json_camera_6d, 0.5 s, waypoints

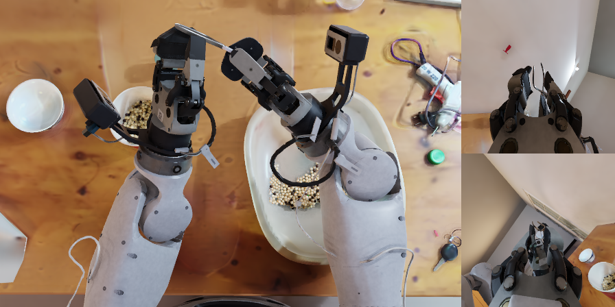R 7 -124 540, -72 -57 -39, -14 -43 89, 25. L -50 -136 523, 24 -84 -48, 48 53 -70, 23. Camera 855, -2 -21 -98
{"right": {"position": [0.007, -0.124, 0.540], "rotation": [0.677, -0.699, -0.231, -0.141, -0.431, 0.891], "gripper": 0.025}, "left": {"position": [-0.050, -0.136, 0.523], "rotation": [-0.847, 0.061, -0.528, 0.475, 0.534, -0.699], "gripper": 0.023}}

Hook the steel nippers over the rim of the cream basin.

{"right": {"position": [0.007, -0.124, 0.542], "rotation": [0.677, -0.700, -0.229, -0.137, -0.425, 0.895], "gripper": 0.000}, "left": {"position": [-0.048, -0.136, 0.522], "rotation": [-0.848, 0.060, -0.527, 0.473, 0.537, -0.699], "gripper": 0.000}}
